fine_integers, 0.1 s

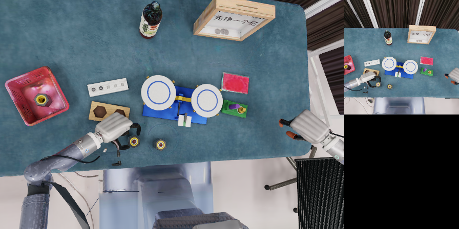R 325 -376 151, -19 18 -97, 72 69 -1, 26, tips -13 97 121, -27 125 139, -29 76 89, -43 78 74, -58 79 61. L 301 174 52, -55 -67 -50, 77 -64 0, 47, tips 8 89 127, 26 129 145, 23 80 76, 40 82 68, 57 81 60. Camera 350 246 894, 5 -25 -97, -3 -97 25
32470,-37552,15063,-11339,-26618,-1399,2600,-1290,9732,12110,-2655,12524,13863,-2933,7581,8950,-4275,7754,7354,-5777,7874,6117,30112,17380,5154,21793,10228,-12498,4700,780,8882,12723,2600,12879,14472,2341,8041,7642,3989,8159,6834,5669,8066,6014

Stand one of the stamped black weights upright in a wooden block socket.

32482,-37536,15057,-11339,-26622,-1404,3242,-1273,9773,12052,-2654,12458,13850,-2933,7581,8949,-4275,7754,7353,-5777,7874,6116,29781,17060,4321,21708,10315,-12572,4194,774,8904,12701,2600,12844,14467,2341,8041,7642,3989,8159,6833,5669,8066,6014
